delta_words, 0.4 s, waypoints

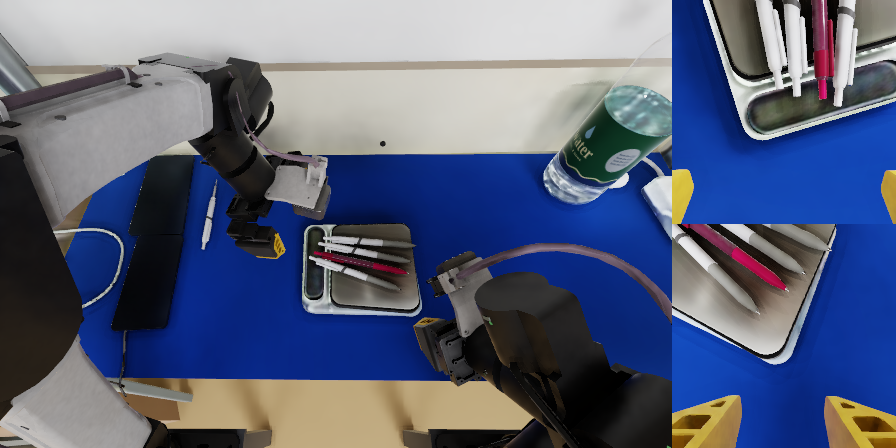R 140 468 116, -24 80 55, 91 -1 41, 42. L -73 468 268, 38 92 -11, -27 0 -96, 94. Camera 555, 0 88 48, 100 0 0

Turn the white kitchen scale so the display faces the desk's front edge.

R left 1 down 43 tipnear 7 ccw 2 tipright 3 open 1 L right 5 down 47 away 2 tipaway 2 cw 6 tipleft 9
